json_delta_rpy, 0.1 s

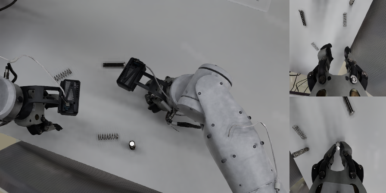R 473 44 48, 9 49 -87, 99 -17 0, 12. L 333 223 116, 15 -37 -91, -94 -33 -2, 38. Camera 237 -25 926, 25 9 -96, 34 -94 0

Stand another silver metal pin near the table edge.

{"right": {"position": {"x": -3.7, "y": -2.0, "z": 11.8}, "rotation": {"roll": -0.2, "pitch": 0.0, "yaw": -0.8}, "grip": 0.00}}
